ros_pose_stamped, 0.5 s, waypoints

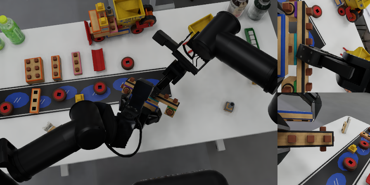R 436 -50 168, -38 70 -61, 51 -39 -76, 31. L 401 -9 171, 51 -38 -77, -60 -80 0, 95. Camera 140 51 1113, 30 -5 -95, -16 -99 0
right_pose: {position: {x: 0.4355, y: -0.0503, z: 0.1676}, orientation: {x: -0.833, y: -0.334, z: 0.050, w: 0.438}}
right_gripper: {position: 0.0312}
left_pose: {position: {x: 0.4012, y: -0.0089, z: 0.1707}, orientation: {x: 0.893, y: -0.296, z: 0.321, w: 0.106}}
left_gripper: {position: 0.0951}

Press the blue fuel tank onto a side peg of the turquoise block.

right_gripper: {position: 0.0000}
left_pose: {position: {x: 0.4052, y: -0.0168, z: 0.1654}, orientation: {x: 0.892, y: -0.295, z: 0.326, w: 0.108}}
left_gripper: {position: 0.0538}
